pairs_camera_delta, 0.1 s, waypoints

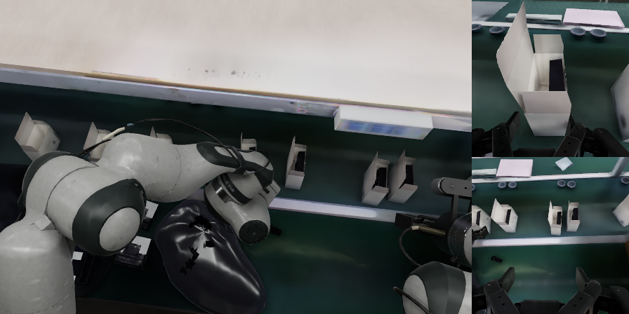R 386 133 784, 3 0 100, 99 15 -3, 89. L 33 59 1202, -2 -33 94, 100 1 3, 69. Camera 1130, 2 -48 -88

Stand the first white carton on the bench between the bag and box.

L: position x=+9 y=-1 z=+11 rotation rx=+0.1 ry=-0.4 rz=-0.3 grip=-1
